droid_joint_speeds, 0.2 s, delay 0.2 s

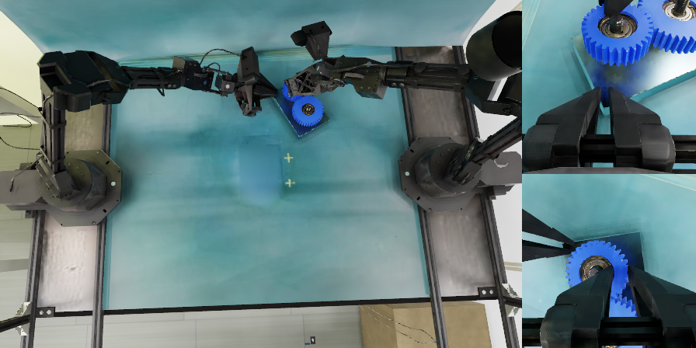R joints -32 9 28 -17 30 52, 252 -124 81, 34 26 -90, 35 -93 -13, 13. L joints 36 34 15 64 -31 -43, 253 -46 38, 5 -86 -50, -100 -6 0, 6. Camera -158 9 884, 20 -1 -98, -4 -100 0

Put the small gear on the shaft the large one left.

[0.02, 0.07, 0.01, -0.14, -0.04, 0.15, 1.00, 0.00, 0.00, 0.01, -0.01, 0.00, 0.01, 0.93]
